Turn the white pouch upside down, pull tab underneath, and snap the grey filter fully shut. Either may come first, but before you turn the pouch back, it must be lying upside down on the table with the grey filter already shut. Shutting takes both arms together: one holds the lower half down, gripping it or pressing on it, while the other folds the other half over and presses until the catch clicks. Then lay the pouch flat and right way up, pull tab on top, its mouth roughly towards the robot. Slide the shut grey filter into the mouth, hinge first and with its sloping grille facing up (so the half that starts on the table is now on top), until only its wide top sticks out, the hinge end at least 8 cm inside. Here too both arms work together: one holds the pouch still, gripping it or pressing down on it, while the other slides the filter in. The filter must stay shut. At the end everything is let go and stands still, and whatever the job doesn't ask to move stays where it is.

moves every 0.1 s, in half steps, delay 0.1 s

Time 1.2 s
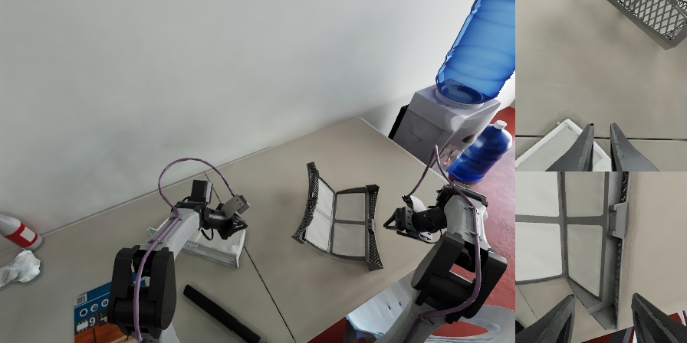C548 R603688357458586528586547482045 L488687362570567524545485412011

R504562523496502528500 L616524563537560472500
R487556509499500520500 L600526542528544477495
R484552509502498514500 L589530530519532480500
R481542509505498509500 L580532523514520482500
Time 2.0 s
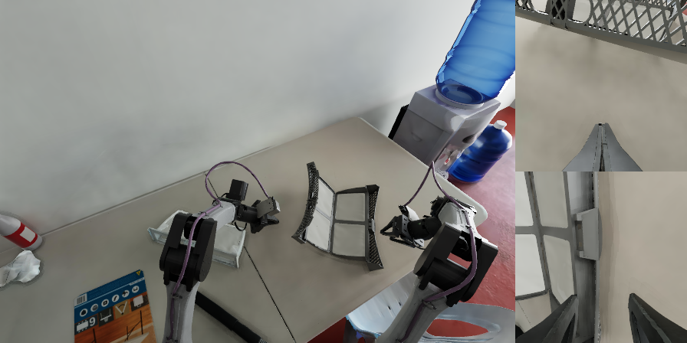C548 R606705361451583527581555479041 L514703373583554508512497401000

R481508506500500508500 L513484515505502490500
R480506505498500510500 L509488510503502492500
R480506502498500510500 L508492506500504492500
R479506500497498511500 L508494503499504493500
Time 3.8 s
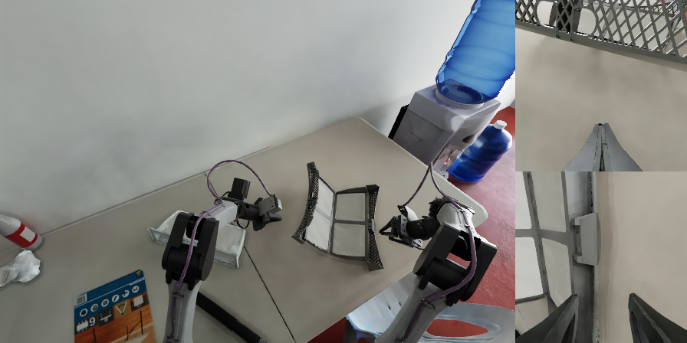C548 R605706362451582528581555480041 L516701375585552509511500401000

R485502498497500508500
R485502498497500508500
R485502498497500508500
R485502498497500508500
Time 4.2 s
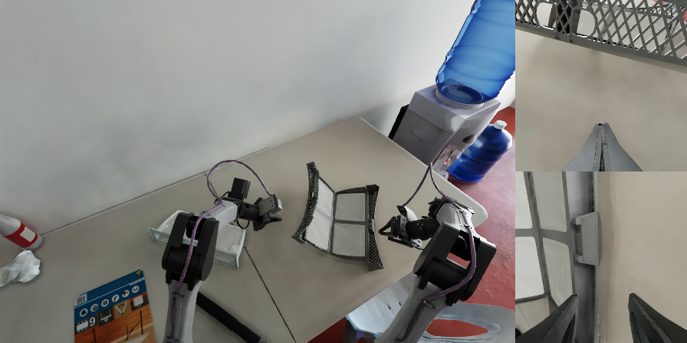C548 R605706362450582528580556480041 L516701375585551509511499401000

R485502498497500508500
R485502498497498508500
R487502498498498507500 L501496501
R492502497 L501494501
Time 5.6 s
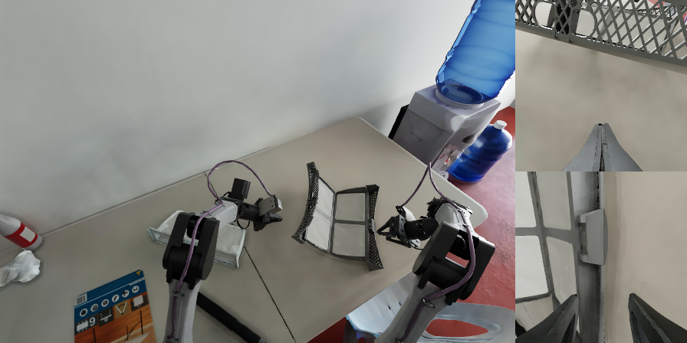C548 R603706361447581527579558479041 L516702375586550508510498401000

R488486508510500496500 L518502500
R488486516512500492500 L520506498
R486490518512500492500 L521508500
R488492519512500492490 L520510501
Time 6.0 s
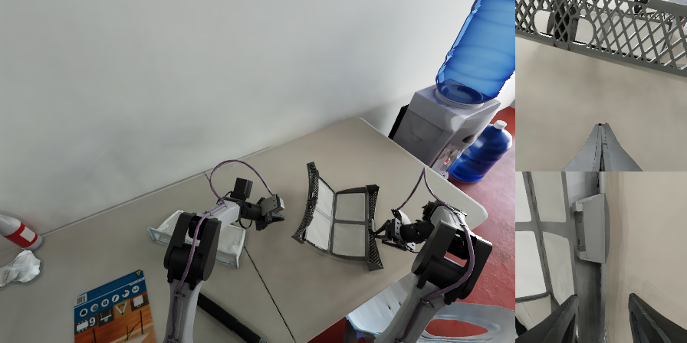C548 R600709360446580526578559479041 L518701375586550508510499400000

R493496519510502493490 L518510502
R495496518509502495483 L518510502
R496498517509502495488 L517510504
R497506511506502497493 L517512504
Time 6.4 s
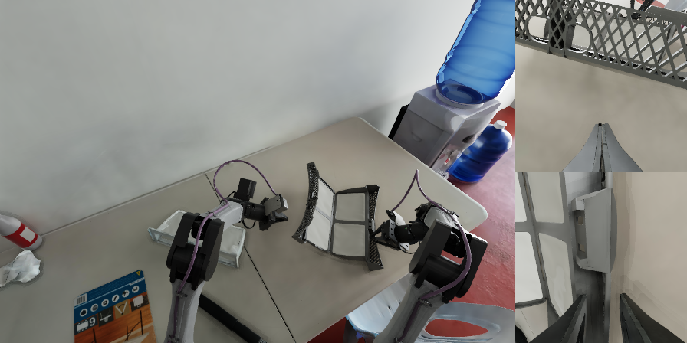C548 R597713361446580526578559480024 L522701374587549507509498400000

R497514505501502499500 L517514504501498504500
R501508504501502499480 L528514504503496506500
R503506506501502499480 L538514506503496506500
R500506503500500500493 L556510506501496504500
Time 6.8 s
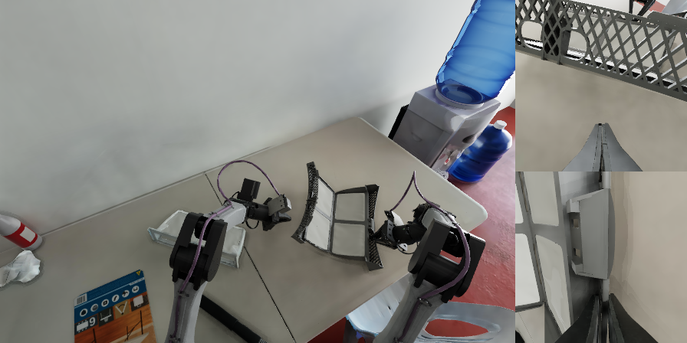C548 R597714362446580527578560480005 L525701374587549507509498400000

R504508502 L566508508501496504500
R507508499 L568480506504496504500
R508504500 L563452505505494503500
R507506499 L558430502507494502500
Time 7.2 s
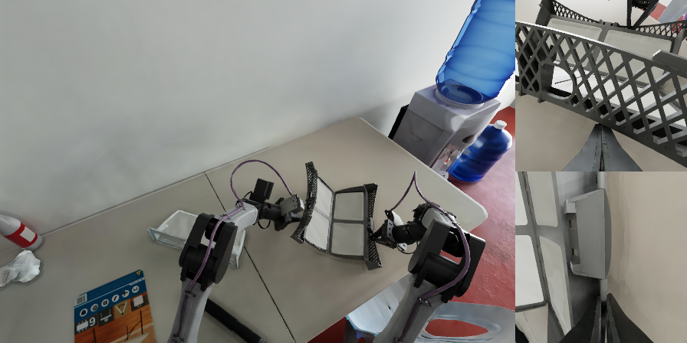C548 R596713362445579528577561479003 L536700374587549506507499400000

R507506499 L558420496507494499500
R507508499 L560422489506494500500
R507508499 L563422486505492503500
R507508499 L566422481507490505500
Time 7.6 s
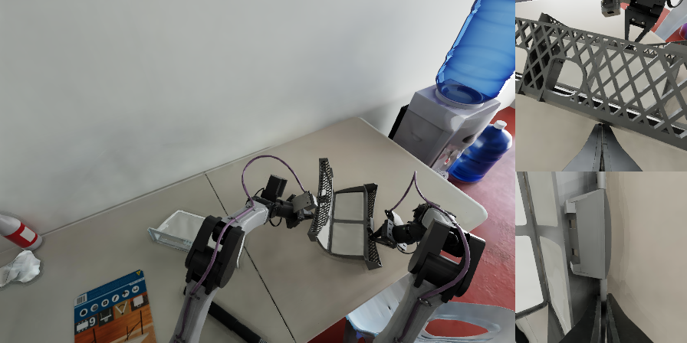C548 R596713362445579528577561479003 L546694373587549506508499400000

R507506499 L569424478505488506500
R507508499 L568436474505484509500
R507506499 L568444474504482510500
R507506499 L568474471499478517500
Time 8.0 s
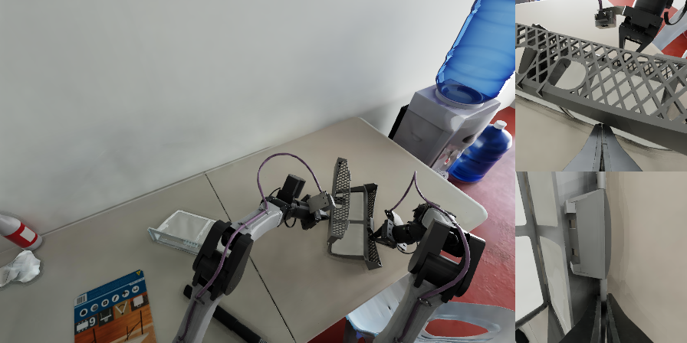C548 R596713362445579528577561479003 L557690368585553509511499401000

R509508498 L567498470497476521500
R507506499 L567510470497474521500
R508506500 L567522470496474522500
R508506500 L562532471496476520500
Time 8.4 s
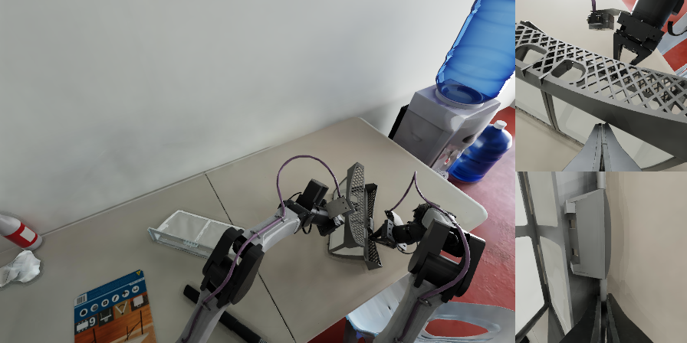C548 R596713362445579528576561479003 L567690363578561515521499402000

R508506500 L560534471496480520500
R507506499 L546544470495486515500
R506508497 L537548472495492512500
R502508496497498497498 L523560466492498512500
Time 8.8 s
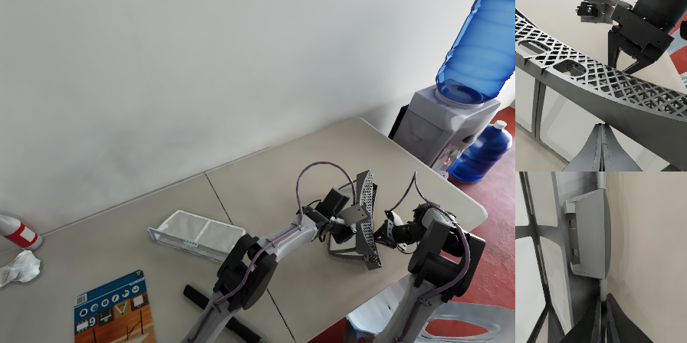C548 R596713362445579528576561479003 L576695359571568520529498404000

R498510491 L517568466491500514500
R493510490494498500497 L516576461491502514500
R489512488493496501498 L515588454489504515500
R487512485491496502498 L515598448489506518500
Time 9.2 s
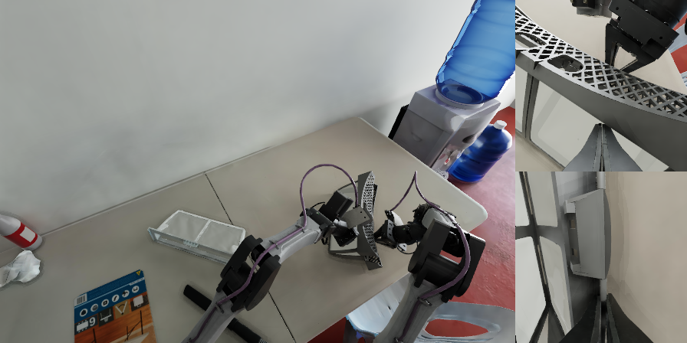C548 R596713362444578528576562479003 L577696358570569520530497405000

R481512482489496502498 L514610444488506519500
R477510480489496502497 L513620440486506521500
R474510477486494502497 L511630434485508522500
R470512476484494503497 L509640430482508525500
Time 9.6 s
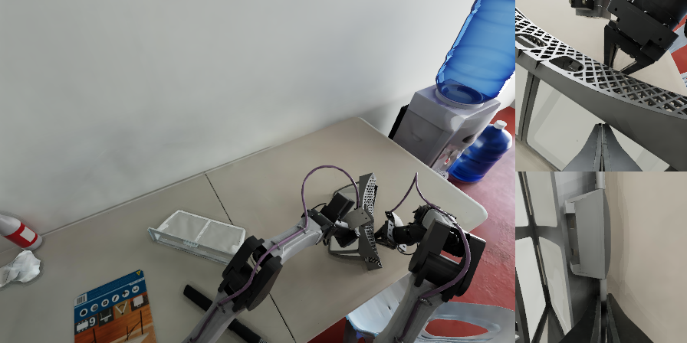C548 R596714362443577528575563479003 L578697358570569520530497405000

R466512471483494505497 L507646424482508527500
R462514470481494506497 L499648421479508530500
R500500500500500500497 L500500500500500500500
L500500500
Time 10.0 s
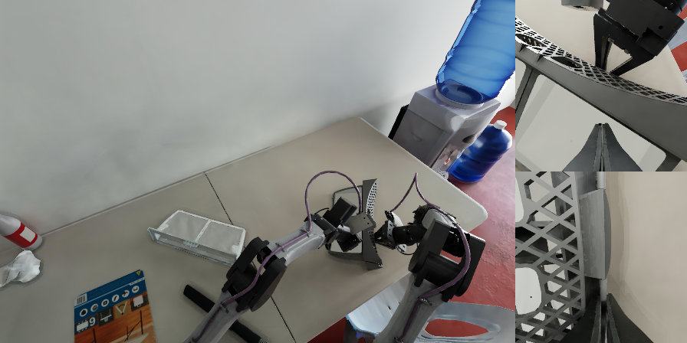C548 R596714362443577528575563480003 L580702356570569518529496404000

L500504497
L502504496
R501504499504498513514 L502512496500500503500
R503506497507498526511 L502520493500498506500
R501504499511498539510 L502528490500496508500
R496496498512500549500 L501536489499496511500
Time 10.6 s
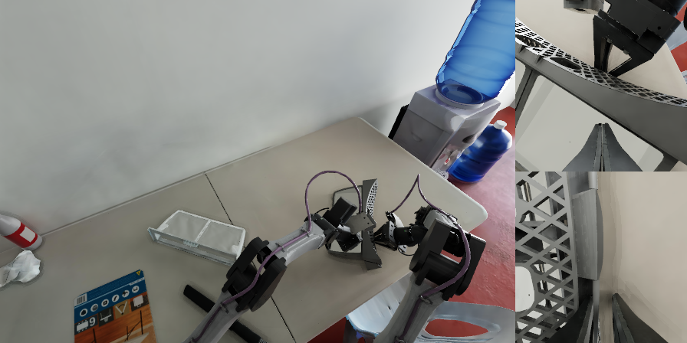C548 R596715362438573529571568482014 L581702356570569518529496404000

R493494498512500549500 L498540489499496514500
R495494497514500549500 L495548488498496515500
R503486492512500537500 L491556487496496517500
R512480486510500526500 L487562485495496518500
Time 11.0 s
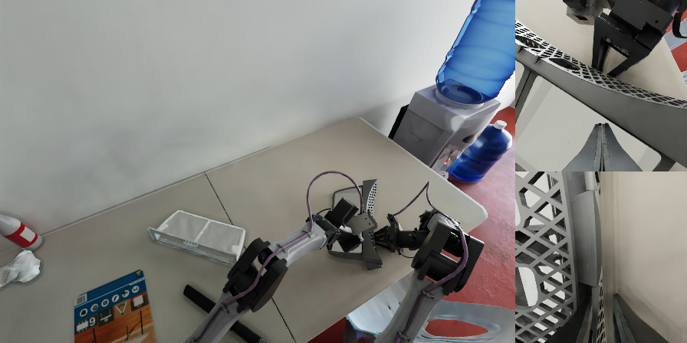C548 R595715363422554532553584485015 L581702356569570519529496404000

R525468483507500510500 L484560485495496518500
R534456481 L481558485495496518500
R542434481506504495500 L485502495501496507500
R543420482505504488500 L490446504509498498500
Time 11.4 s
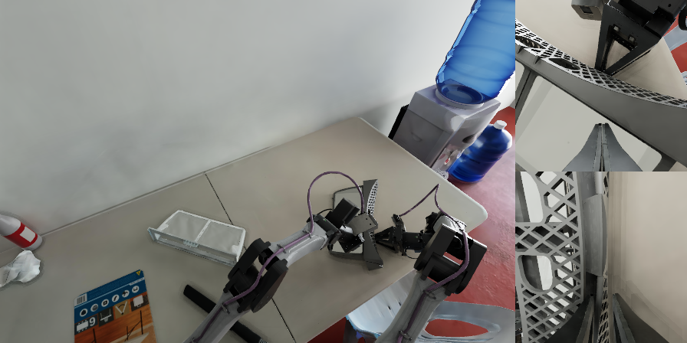C548 R598712362419548534548587489015 L582702356569570519529497404000

R535418488508508485519 L481406509512498495500
R531408499512514481519 L472366514513498491500
R528408507517522480529 L454338515513500491514
R526420511517526480519 L435332518512500495505
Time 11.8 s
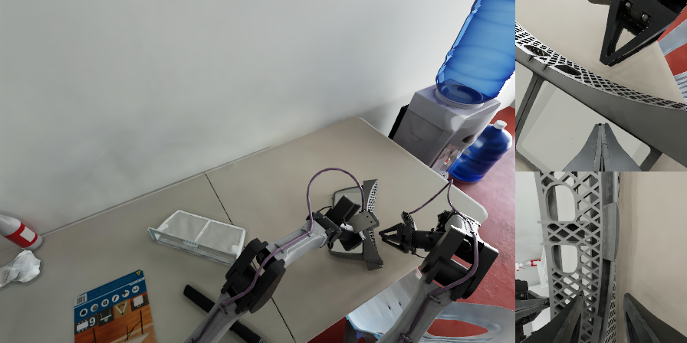C548 R602705361423552538552585489037 L581695355570568519529497404001

R529432517519530480528 L396368516508504506500
R531436523519532480519 L366406510506508516500
R531440526521530481523 L332450498503514527508
R533440527522528483514 L309482488502520536508
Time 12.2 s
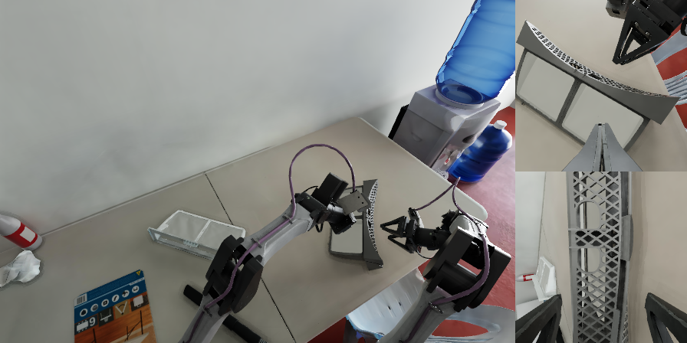C548 R603698361433556548558581487073 L567675359571568521528500404001

R526450525521522484513 L300500481501524540509
R517460522516518488507 L299504477499528541505
R507470520513514491500 L302502471499530541507
R502476517512510492500 L302500465499532541505
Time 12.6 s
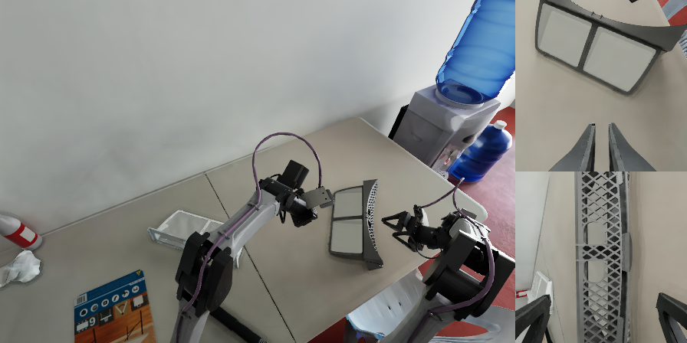C548 R605695363441557557560578484088 L537675361559579516521503402012

R498478515512506492500 L301500461498532540507
R496474514512504492500 L300500460496532541500
R501488510507504496500 L298500458495532542506
R503502506503504500500 L297500457495534545500
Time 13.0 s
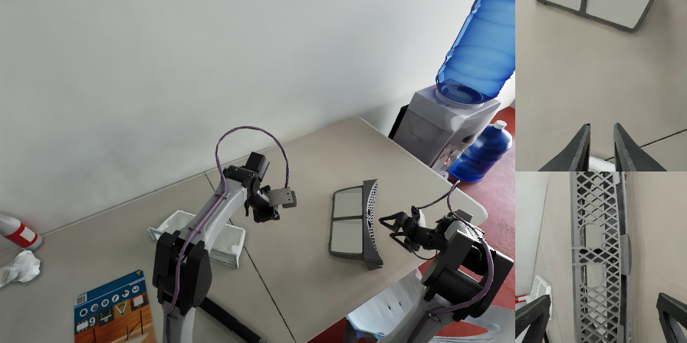C548 R604697364442557559560578483089 L508675362547588510510505401020

R504498504 L297508457492534545507
R503498503 L297510459489536545505
R503498503 L298508464489536545507
L299510465486536545505
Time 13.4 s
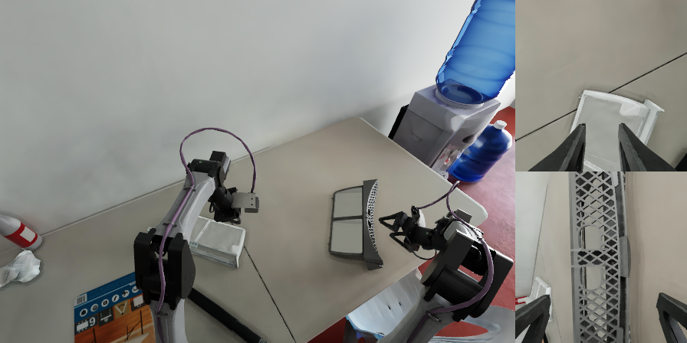C548 R604698365443557559560578483089 L477677361531595503500504400028

L302514463483536544507
L302518460481536544500
L321520459479534540505
L342518462481534536500
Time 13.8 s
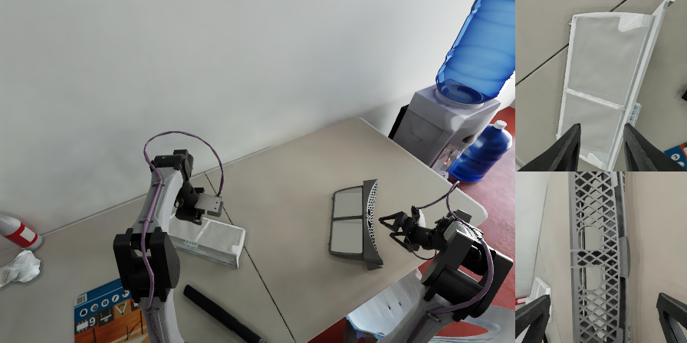C548 R604698365443557559560578483089 L446678361513599501489502401036

R501496501 L386530463483528529500
R501494501 L418542466485524522500
R500494500 L453552469486518515500
R500494500 L474556475491514511500
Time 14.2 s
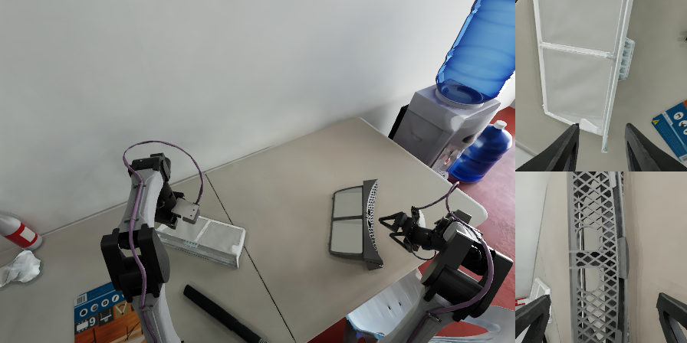C548 R604698365443557560560578483089 L429682359502600497480498402038

R500494500 L484542479492508510500
R500492500 L485524481494506508500
R500492500 L487512482494504508500
R500492500 L490516477490504507500
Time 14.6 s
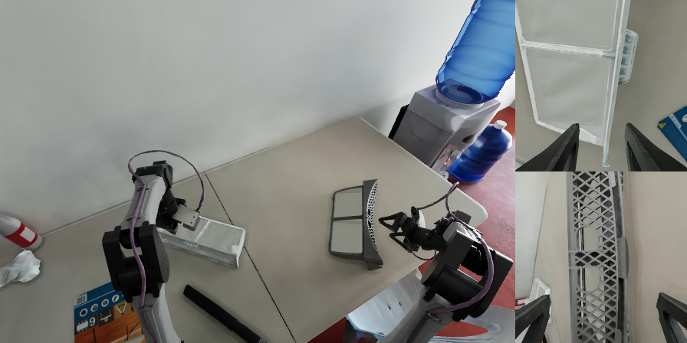C548 R604698365443557560560578483089 L428689359500600497477497403038

R500492500 L490514471488504505500
R500492500 L492512470487504504500
R500492500 L493510468487504504500
R500492500 L493508468486502505500
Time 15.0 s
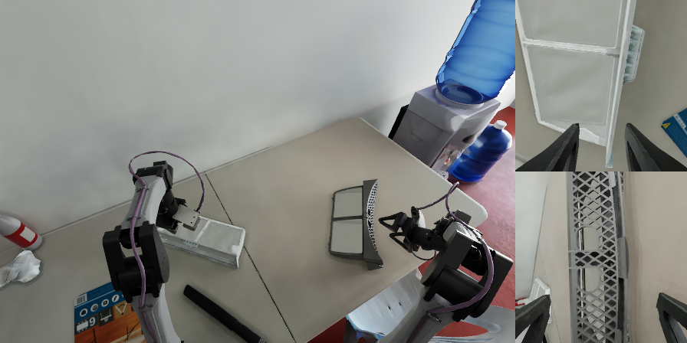C548 R604698365443557560560578483089 L428690360499600498476498403038

R500492500 L492508467486502505500
R500494500 L492508467486502505500
R500494500 L492508467486502505500
R500494500 L492508467486502505500
R500494500 L493508468486502505500
R500494500 L495508470487502504500
R500494500 L497504476490502501500
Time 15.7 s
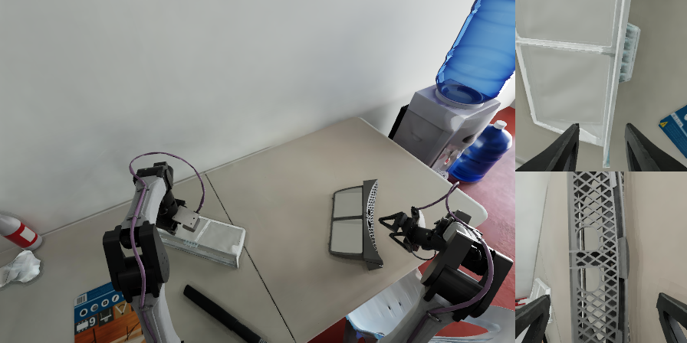C548 R604698365443556560559579483089 L427691359498600496476495403038

R500494500 L498504480492502500500
R500494500 L498502483493502501500
R500496500 L498502483493502501500
L498502483493502501500
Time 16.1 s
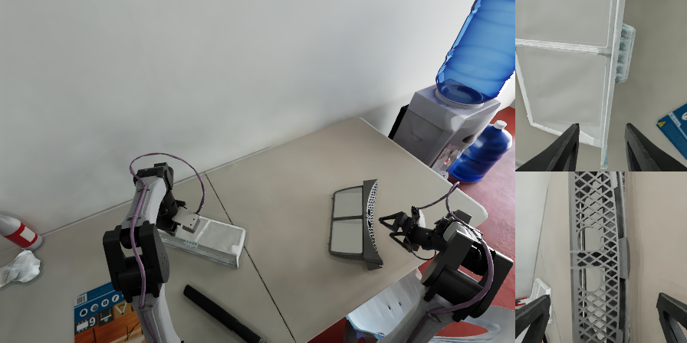C548 R604698365443556560560578483089 L427691358498600495476494403038

L498500483493502501500
L498502483493502501500
L498502483493502501500
L498500483494500500500
L498502483494500500500
L498500483494500500500
L498500486
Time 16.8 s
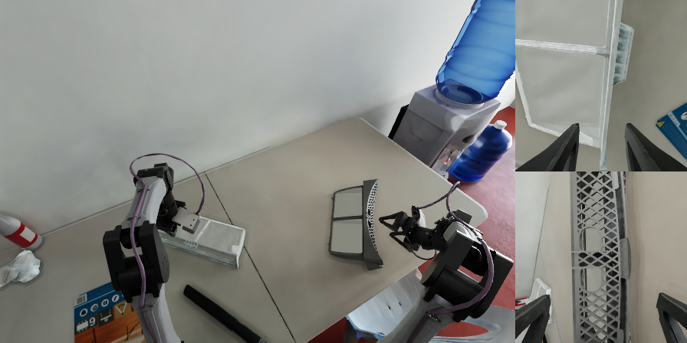C548 R604698365443556560560578483089 L427691358497600494475494403038

L498498486
L498498486
L498498486
L498498486
L498498486
L498496489
L498494491
L500494494
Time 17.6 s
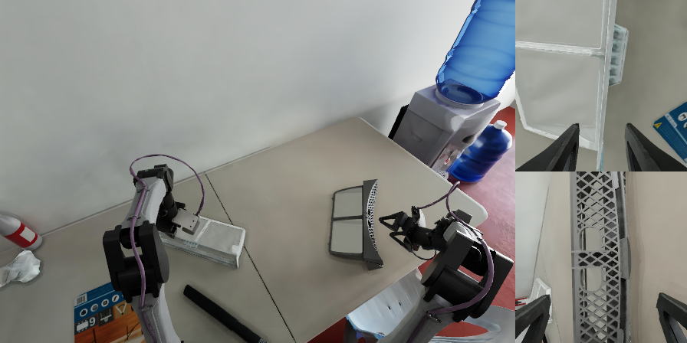C548 R604698365443556560560578483089 L427692357498600492476492403038

L500494497
L500494497
L500494497
L500494497
L500494497
L500494497
L500494497
L500494497
L500494497
L499494499
L500496500
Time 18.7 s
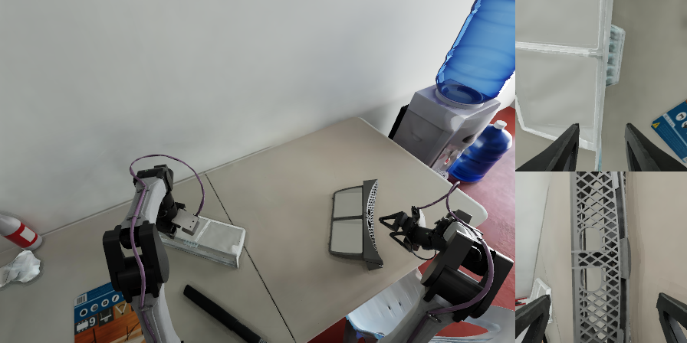C548 R604698365443556560560578483089 L427692356498600492476491403038

L500496500
L500496500
R494504503499498499500 L499508501
R487506506 L497518503499500501500
R482510510499496499500 L497528505
R478512512499494496500 L494534511
R482508513500496494500 L495542510
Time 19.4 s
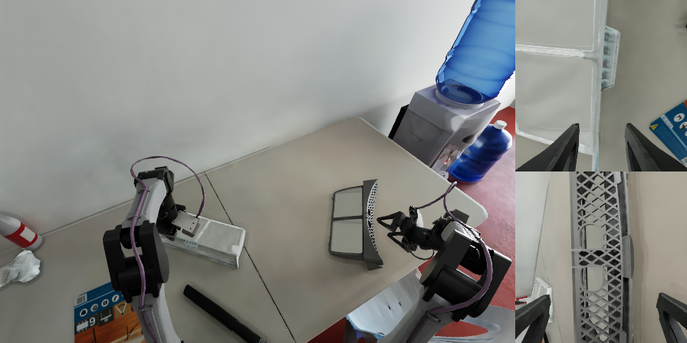C548 R602698365442556559559579483089 L427694355497599490475490404038

R485508513500498494500 L497544511
R491504511502500493500 L496546514
R494498511505500490500 L496548514
R498504510502500493500 L495538515
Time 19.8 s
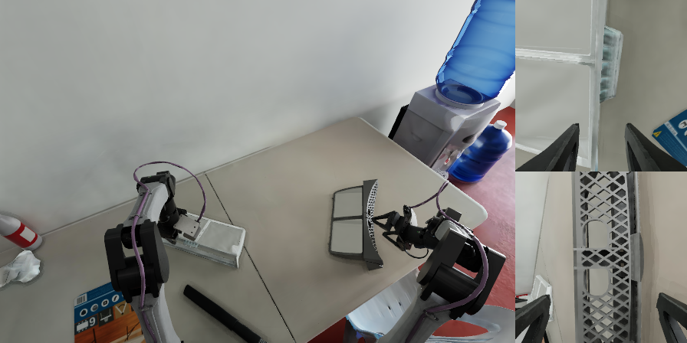C548 R599699366441556558559579484089 L427698355497599490475489404038

R501514507 L496530514
R504516507 L496524514501500501461
R504516504 L497522511500500500461
R504514504 L498522507500500500484
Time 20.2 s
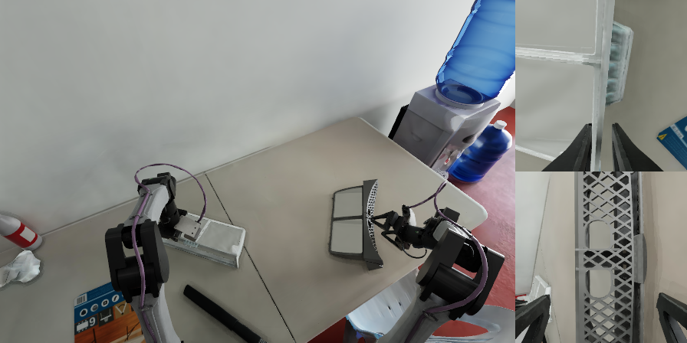C548 R598699367441556559560579485089 L426700355497600491475491404009

R503514503 L498522507
R503512503 L498522507
R503512503 L498522507
R503512503 L498522507
R503512503 L498522507
R503512503 L498520507
R503512503 L500520506
R503512503 L510508526
R503512503 L517496546
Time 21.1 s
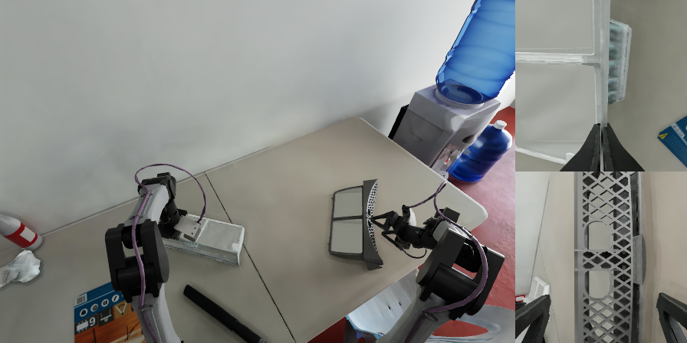C548 R599700367442556559561578486089 L426700355496600491474491404002

R501510501 L537440556509490498499
R501508501 L554388551521484497499
R500508500 L577346538533460492499
R500508500 L592320530543440485499
